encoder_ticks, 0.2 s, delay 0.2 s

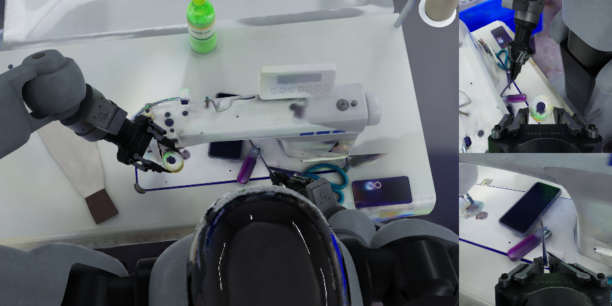R joints -92 33 -15 137 48 -22 40, 244 -96 50, 60 34 -73, 37 -92 -12, 9. L joints 100 33 -51 -126 -52 -4 54, 248 115 260, -24 -53 -82, -85 52 -8, 38. Camera -5 31 1259, 25 -3 -97, -10 -99 0
996,2423,1881,3609,2596,1802,2500,9,3182,2420,1472,617,1459,2005,2664,38

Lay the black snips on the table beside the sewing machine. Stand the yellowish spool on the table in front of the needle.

1010,2413,1873,3613,2589,1780,2473,0,3117,2331,1553,563,1518,2048,2660,0
